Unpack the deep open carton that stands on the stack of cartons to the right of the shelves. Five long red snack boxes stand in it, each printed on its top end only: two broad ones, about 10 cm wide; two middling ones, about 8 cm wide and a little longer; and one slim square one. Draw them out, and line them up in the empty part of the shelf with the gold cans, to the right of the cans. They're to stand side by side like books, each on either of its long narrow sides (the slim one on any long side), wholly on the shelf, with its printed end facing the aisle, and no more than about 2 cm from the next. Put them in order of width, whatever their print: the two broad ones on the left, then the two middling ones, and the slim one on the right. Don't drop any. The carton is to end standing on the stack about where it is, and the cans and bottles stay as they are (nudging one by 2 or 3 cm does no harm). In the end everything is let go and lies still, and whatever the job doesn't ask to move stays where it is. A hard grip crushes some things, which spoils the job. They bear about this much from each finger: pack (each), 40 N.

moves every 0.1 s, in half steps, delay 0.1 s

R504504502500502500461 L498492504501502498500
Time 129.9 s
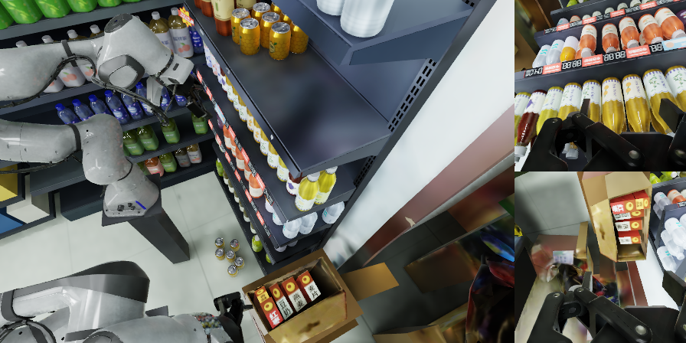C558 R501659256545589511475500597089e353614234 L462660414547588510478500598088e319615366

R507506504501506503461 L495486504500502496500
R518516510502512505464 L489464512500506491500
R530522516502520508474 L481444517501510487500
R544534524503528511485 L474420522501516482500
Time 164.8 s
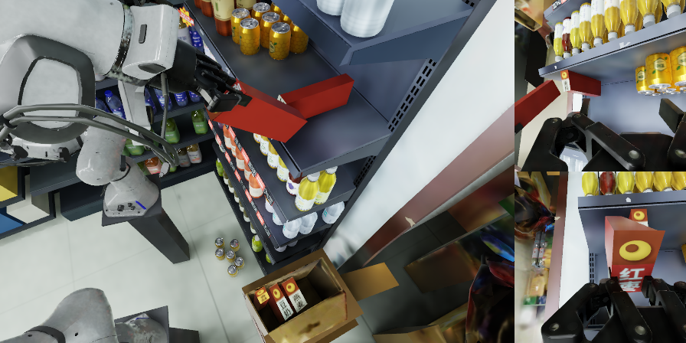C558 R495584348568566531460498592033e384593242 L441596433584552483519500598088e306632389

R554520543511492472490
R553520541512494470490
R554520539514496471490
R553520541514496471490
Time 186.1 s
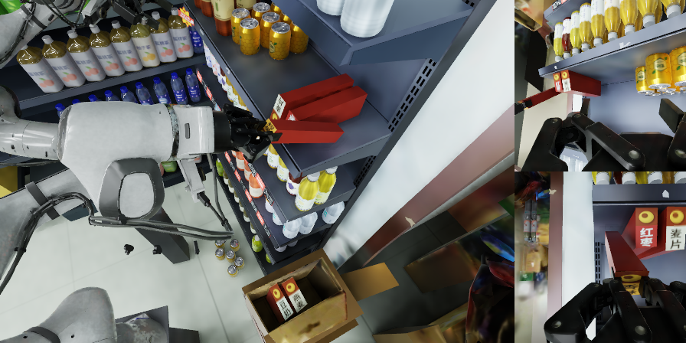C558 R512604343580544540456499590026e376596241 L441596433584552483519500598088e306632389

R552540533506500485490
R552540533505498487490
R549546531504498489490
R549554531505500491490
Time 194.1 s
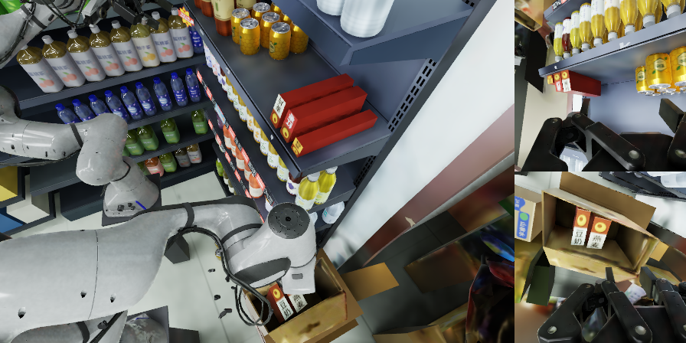C558 R532693291518598495571490570041e414588257 L441596433584552483519500598088e306632389

R519558465502528522500
R519558465501528519500
R517560466499526518500
R515562465499524515500
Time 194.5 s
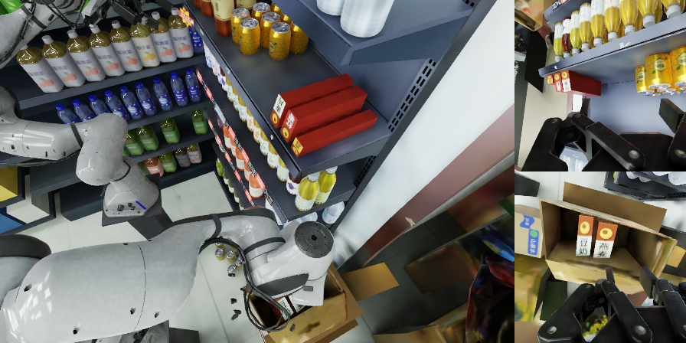C558 R534703288507600498578496562041e426589255 L441596433584552483519500598088e306632389

R515562465496520511500
R516564467494518511500
R516564470494516506500
R520566472495516504500
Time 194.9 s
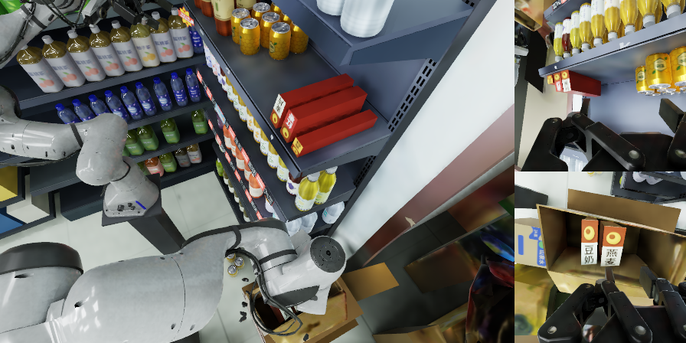C558 R534714286499600499582501557041e436591253 L441596433584552483519500598088e306632389

R517568473495514502500
R517570473496512500500
R515568476494510499500
R513564477494510499500
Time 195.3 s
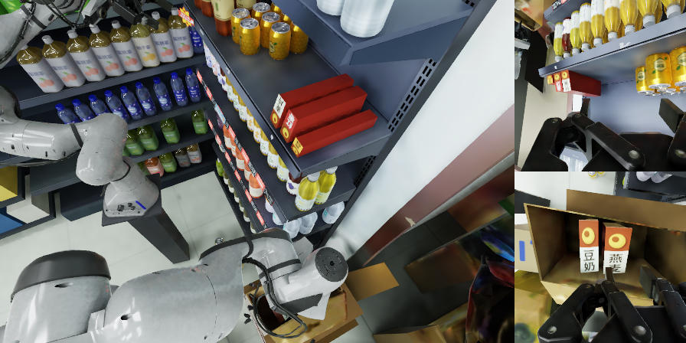C558 R535726285496600500584504554041e444594251 L441596433584552483519500598088e306632389

R512548479493508496500
R511538481493508496500
R510530482491508495500
R510524482491508495500
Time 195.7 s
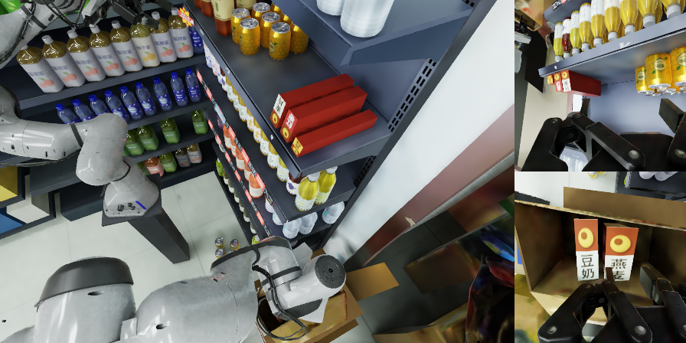C558 R535734284494600500584505554041e451597250 L441596433584552483519500598088e306632389

R509520484492506493500
R510518482494506494500
R508510482494506494500
R507510479491508495500
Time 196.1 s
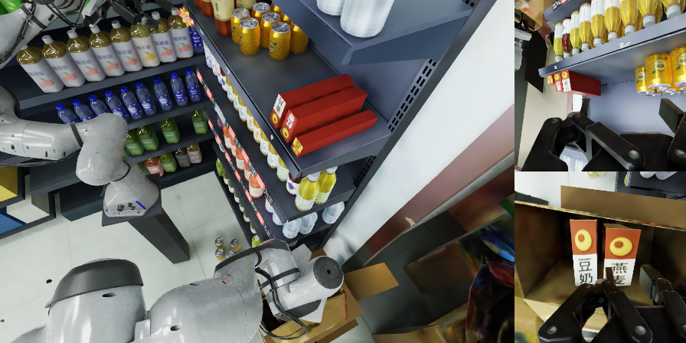C558 R535738284495600500584504553041e453599250 L441596433584552483519500598088e306632389

R506510481491506495500
R508512482491506495500
R507510483494506494500
R508504482494506494500
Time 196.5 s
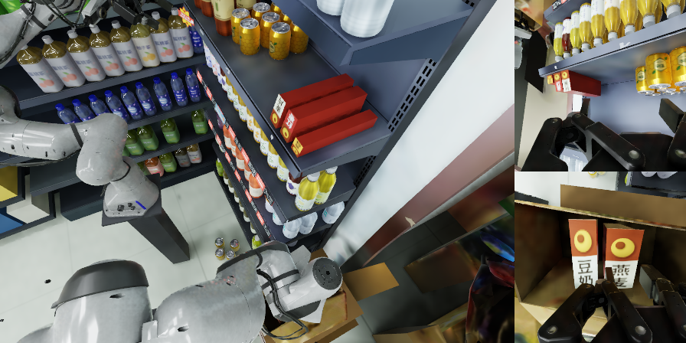C558 R535741284494600500584505553041e455600250 L441596433584552483519500598088e306632389

R508500482491506495500
R508496482491506495500
R508494482491506495500
R508492482491506495500
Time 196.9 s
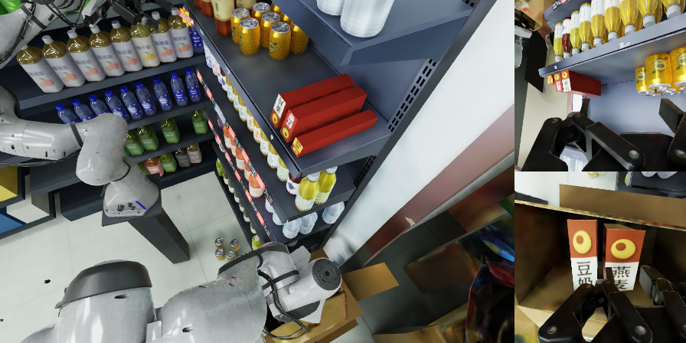C558 R535742284495600500585505553041e456600250 L441596433584552483519500598088e306632389

R507492483494506494500
R506492489496504495500
R501492494
R497492496
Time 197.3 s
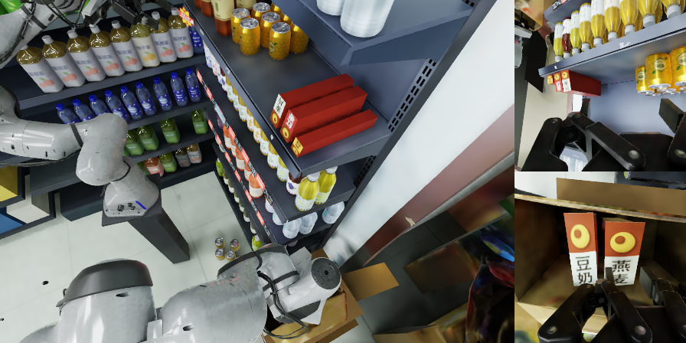C558 R536742282496600498586504551041e456600250 L441596433584552483519500598088e306632389

R496492498
R495494497
R493498496
R493502496
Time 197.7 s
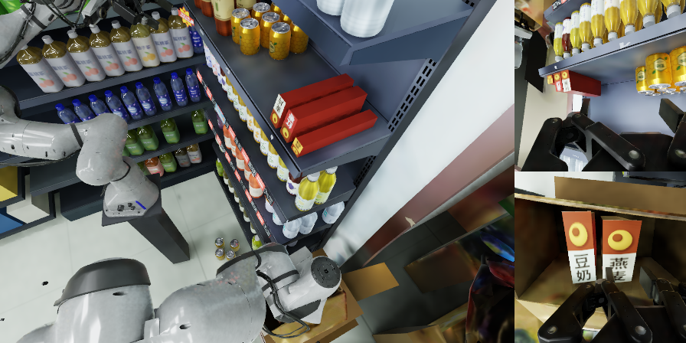C558 R537741282498600497586504551041e455600251 L441596433584552483519500598088e306632389

R492502498
R494502499
hold
hold
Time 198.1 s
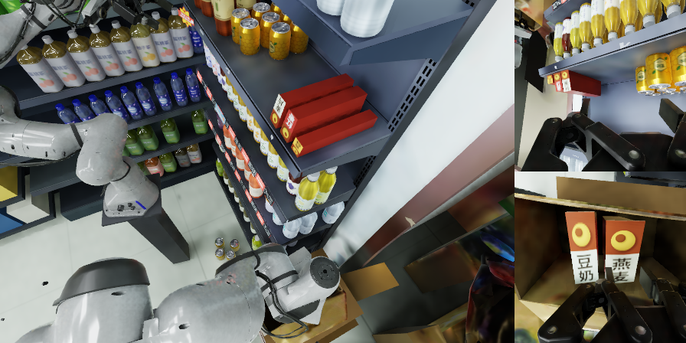C558 R536741282497600497586504551041e455600251 L441596433584552483519500598088e306632389

hold
hold
hold
R498506499502500501511
R496512500502500501511
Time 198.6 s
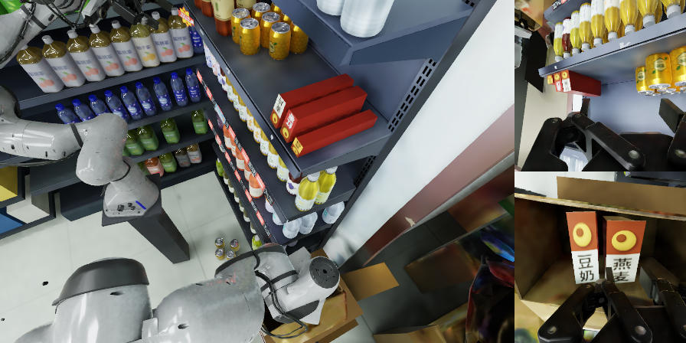C558 R536741281497600497586504551042e455599251 L441596433584552483519500598088e306632389

R496526500502500501508
R498536499
R502536501
R505540503
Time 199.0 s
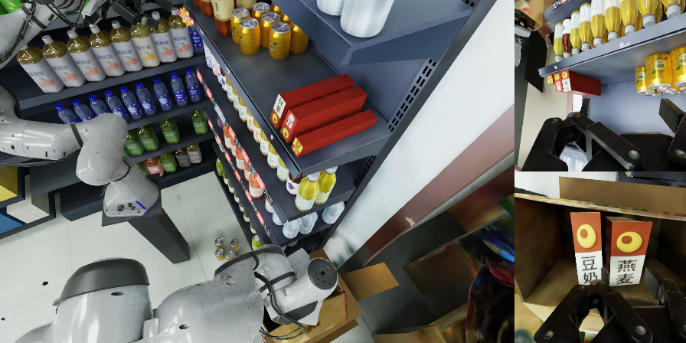C558 R534742281497600497586505551052e455600250 L441596433584552483519500598088e306632389

R508542507
R508540507
R508536507
R508534507
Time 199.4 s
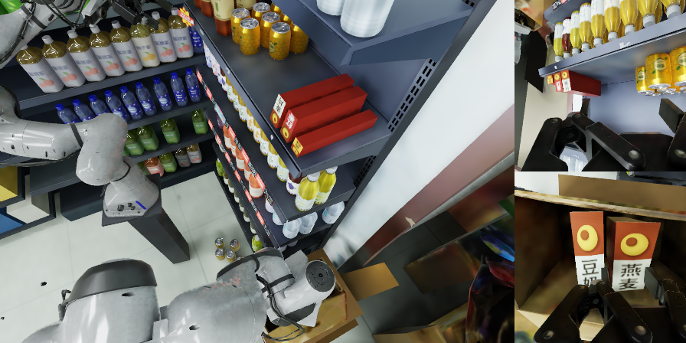C558 R534746280497600497586505551051e457601250 L441596433584552483519500598088e306632389

R511534506
R508538507
R508540507
R506540506
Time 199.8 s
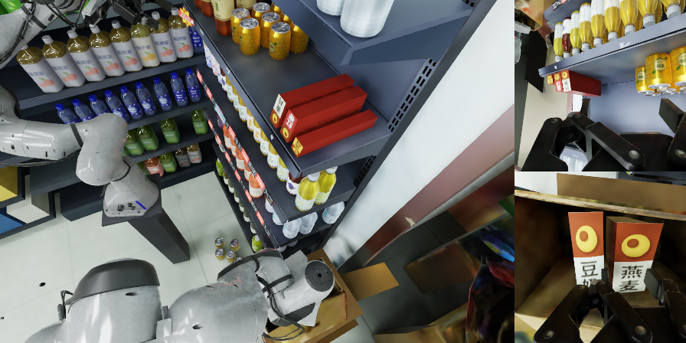C558 R534747281497600496586504551051e458601251 L441596433584552483519500598088e306632389

R506538506
R506536506
R507536504
R507534504
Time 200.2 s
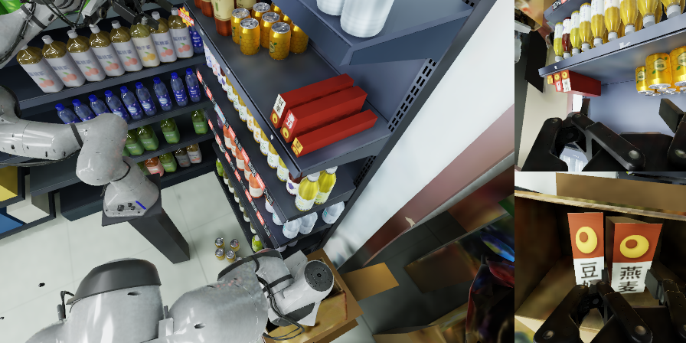C558 R534748281498600496586504551051e458602251 L441596433584552483519500598088e306632389

R506532506
R506528506
R506526506
R506526506
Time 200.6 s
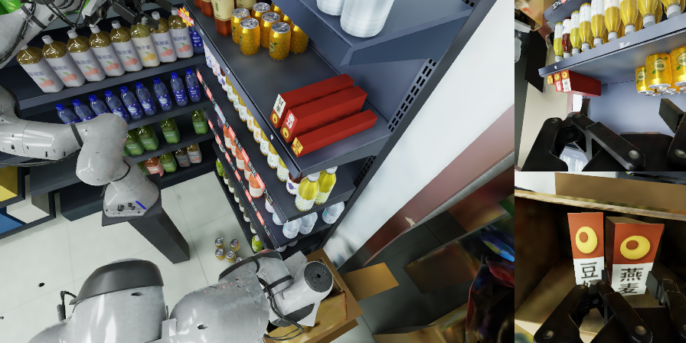C558 R534749281498600497586504551051e459602251 L441596433584552483519500598088e306632389

R506526506
R506526506
R506526506
R506526506
R506526506
R506526506
R506526506
R506526506
R506510506
R508496507
R508482507
R508468507
R503470506
R502474505
R497478505
